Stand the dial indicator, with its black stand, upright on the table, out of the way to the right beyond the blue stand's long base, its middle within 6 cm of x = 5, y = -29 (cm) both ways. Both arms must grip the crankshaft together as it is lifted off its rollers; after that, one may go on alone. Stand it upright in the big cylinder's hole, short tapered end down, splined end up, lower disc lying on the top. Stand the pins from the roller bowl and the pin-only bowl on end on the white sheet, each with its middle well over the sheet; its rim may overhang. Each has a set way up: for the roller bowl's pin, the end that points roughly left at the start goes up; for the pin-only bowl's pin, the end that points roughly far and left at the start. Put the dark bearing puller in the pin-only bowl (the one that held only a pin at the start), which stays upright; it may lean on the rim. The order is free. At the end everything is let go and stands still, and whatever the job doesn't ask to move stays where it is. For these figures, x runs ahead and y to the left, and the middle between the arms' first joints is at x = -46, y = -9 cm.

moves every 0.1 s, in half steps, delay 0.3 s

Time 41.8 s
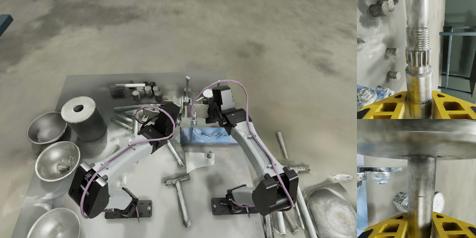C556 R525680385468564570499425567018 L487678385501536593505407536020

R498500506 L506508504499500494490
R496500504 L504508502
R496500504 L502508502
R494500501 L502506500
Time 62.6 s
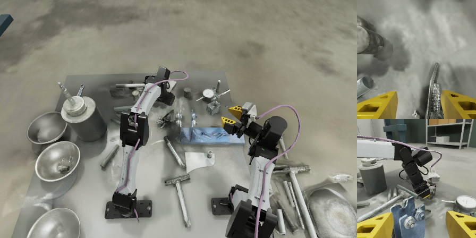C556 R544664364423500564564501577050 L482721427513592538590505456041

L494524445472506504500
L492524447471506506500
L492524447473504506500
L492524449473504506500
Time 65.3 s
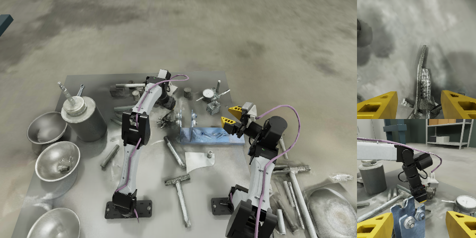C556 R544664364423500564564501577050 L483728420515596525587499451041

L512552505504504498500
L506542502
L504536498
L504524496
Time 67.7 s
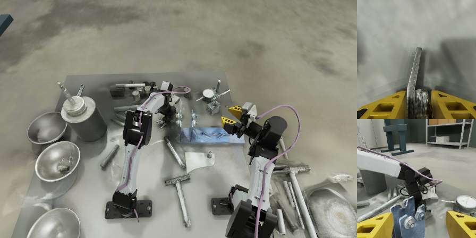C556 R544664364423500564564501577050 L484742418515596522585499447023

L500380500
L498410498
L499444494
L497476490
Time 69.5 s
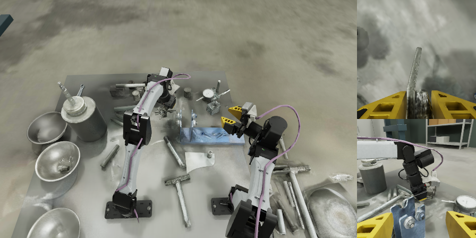C556 R544664364423500564564501577050 L485722419515596523585499447023

L424464444490484499490
L429464442492484497490
L435474436490484497490
L437480435490482497490
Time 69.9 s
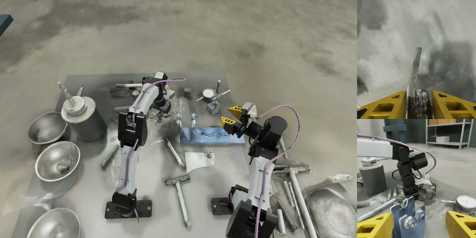C556 R544664364423500564564501577050 L475723409513598514588495452023

L437484437490480497490
L437486437492478497490
L437488435492476495490
L439490433492474495490
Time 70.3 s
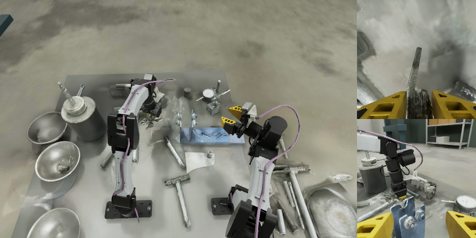C556 R544664364423500564564501577050 L464720399512599509591493459023

L441492433492470495490
L443494431492470497490
L446498429492468497490
L446500427490468497490
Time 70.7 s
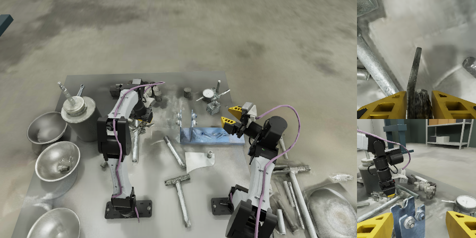C556 R544664364423500564564501577050 L454719389512599507595491470023

L446502427490466497490
L446504425492466497490
L448504423492464497490
L448502423492464497490
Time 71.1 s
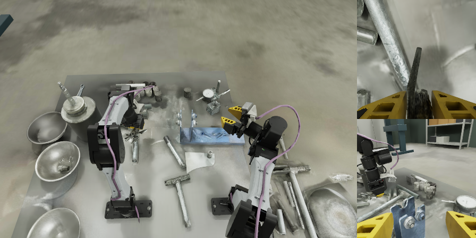C556 R544664364423500564564501577050 L444719378511599505598490485023

L448500425494462500490
L446502425496462500490
L446502423496462502490
L444502425498460502490
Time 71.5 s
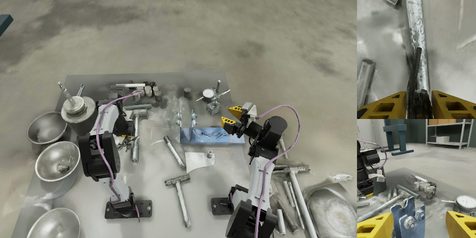C556 R544664364423500564564501577050 L435719367511599505599489502023

L442502427498460504490
L440502427500458504490
L440502427500458506490
L440504425500458506490
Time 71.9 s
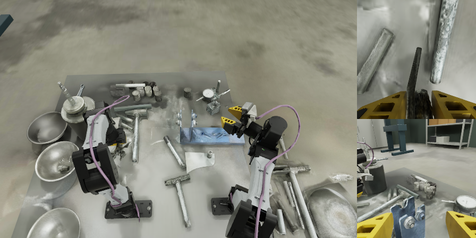C556 R544664364423500564564501577050 L426718356509599509597489521023

L444506425497458508490
L444508423495460508490
L448512421493460507490
L449512417493462507490
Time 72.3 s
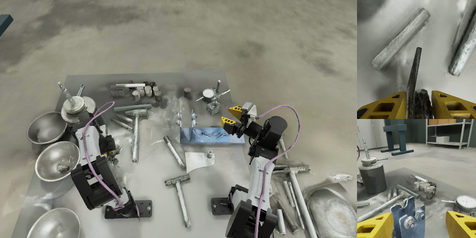C556 R544664364423500564564501577050 L416717346503599514591491541023

L453516416491464507490
L455516416489466507490
L457516416490466505490
L457518414490466505490
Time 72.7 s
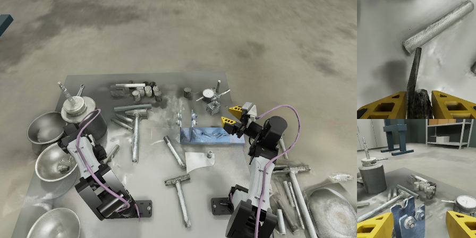C556 R544664364423500564564501577050 L408717334496599514580494560023

L459516414490466505490
L459516414488468505490
L459514416490468505490
L459514416490466505490
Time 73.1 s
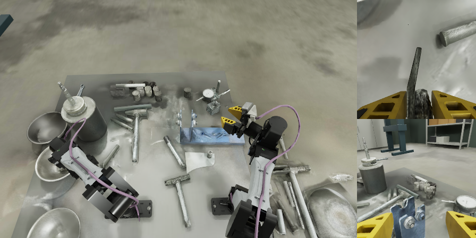C556 R544664364423500564564501577050 L400718322491599511566498575023

L459512416492466505490
L459508416492468505490
L457508416492468505490
L455506418494470505490
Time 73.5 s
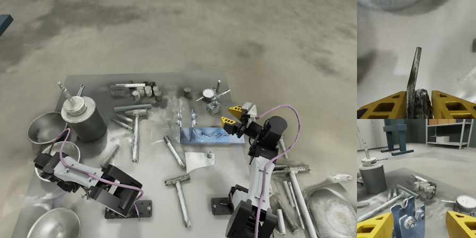C556 R544664364423500564564501577050 L393718309486599507550501587023

L452506420494470505490
L448502419495470508490
L446498419497470508490
L444498419499472510490
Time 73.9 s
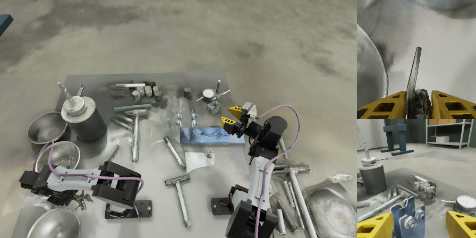C556 R544664364423500564564501577050 L387719296483598502532503595023

L447500417501472510490
L448502419501472508490
L462502447501482506490
L462502453503484508490
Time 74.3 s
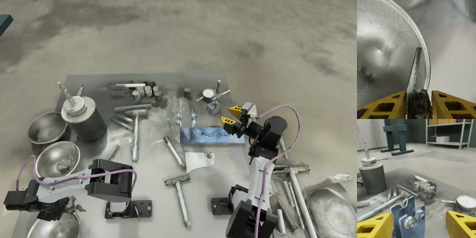C556 R544664364423500564564501577050 L381719283479598498514505599023

L468504455505486508490
L466504451505484508490
L471504461501488506490
L472504472501492506490
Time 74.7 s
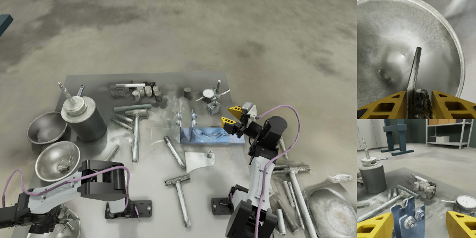C556 R544664364423500564564501577050 L377719275477597498503503600023

L476506474503492506490
L476508472503490506490
L478508472501490506490
L478506476501492506490
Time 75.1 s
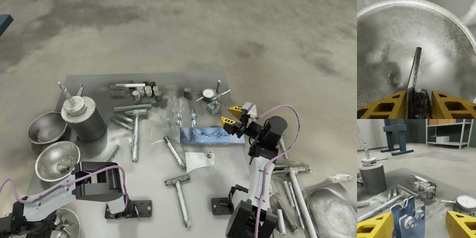C556 R544664364423500564564501577050 L374720270475597497497502600023

L478506478501494506490
L480508476503492506490
L480508476503492506490
L481506482502494504490
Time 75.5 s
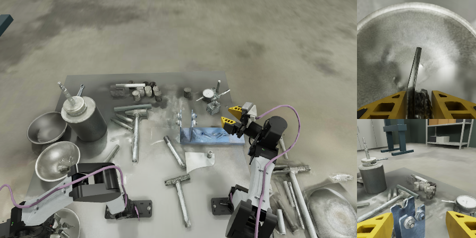C556 R544664364423500564564501577050 L373721267473596497493501600023

L483504489
L485502493
L487502493
L487502493
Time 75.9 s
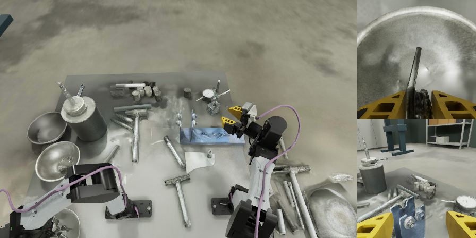C556 R544664364423500564564501577050 L372722265472596497490500600023

L487502493
L488500495
L492500495
L496498498
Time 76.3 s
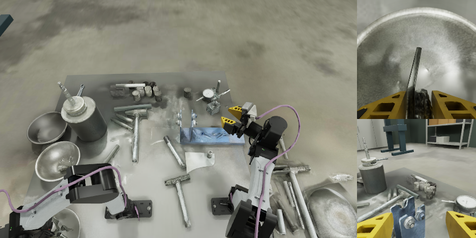C556 R544664364423500564564501577050 L372722264472596497490500600023

hold
hold
hold
L498526502
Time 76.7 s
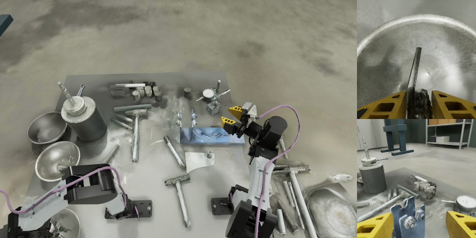C556 R544664364423500564564501577050 L371722264471596497490500599023

L496550504
L498574504
L505590506
L505572506
L502550504
L498524502
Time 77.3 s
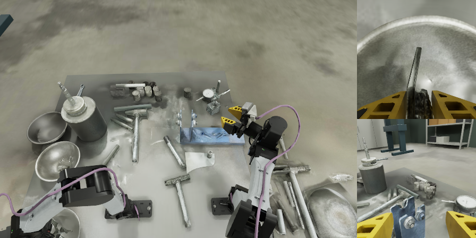C556 R544664364423500564564501577050 L370731264472596497489499599023

L500514502
L506514504
L511514507
L513516509
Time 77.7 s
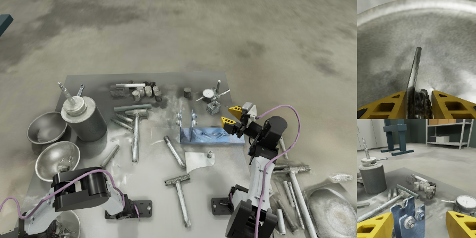C556 R544664364423500564564501577050 L369735263470595497489500599023

L515516509
L513514507502502496514
L509506507500502496509
L504500504500502498514
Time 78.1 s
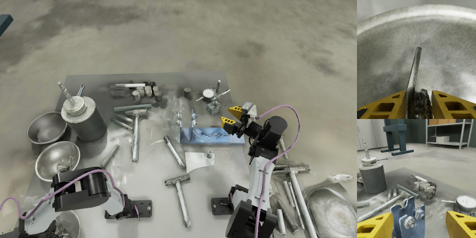C556 R544664364423500564564501577050 L369736263470595497489500599023

L506500504500502498506
L506476502
L506454502
L504430502
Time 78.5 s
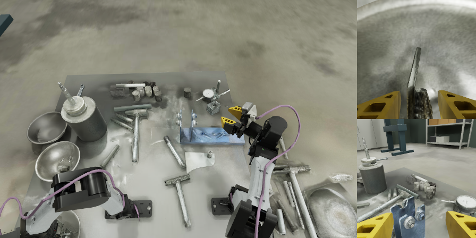C556 R544664364423500564564501577050 L370736264470595497489500599039

L502414502
L502424528502504494500
L506440555507508485500
L506464579510510477500
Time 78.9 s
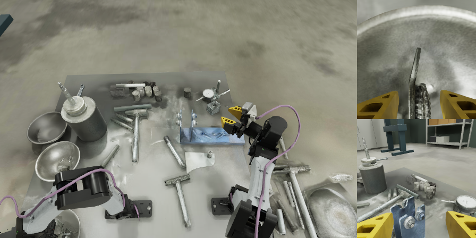C556 R544664364423500564564501577050 L368728263469595496489500599039

L509478583510508471500
L509494583511506467500
L511500581509502465500
L510500579505502466505
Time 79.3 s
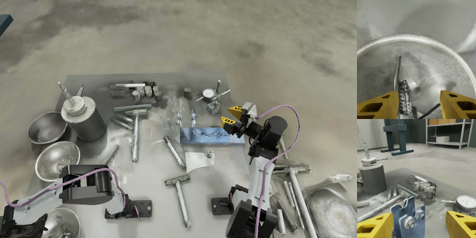C556 R544664364423500564564501577050 L365719273472596501496497600039

L508496577503500468505
L506496575498500470505
L506496571496498472500
L508498571494498473500
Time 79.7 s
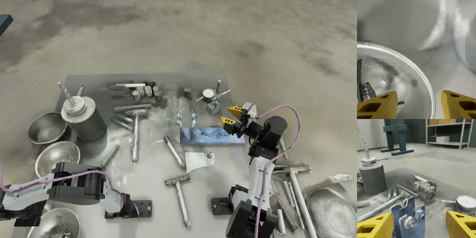C556 R544664364423500564564501577050 L362719288484598507501493600043

L508498569492498473500
L509498567490498475505
L507498567488496477505
L509498565488496479500
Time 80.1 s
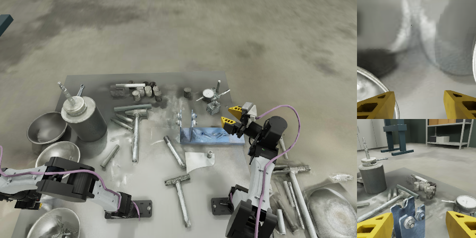C556 R544664364423500564564501577050 L359718302493599509504491600046

L509500565486496481500
L509502563485496485500
L509504563485496487500
L513504535487496489500
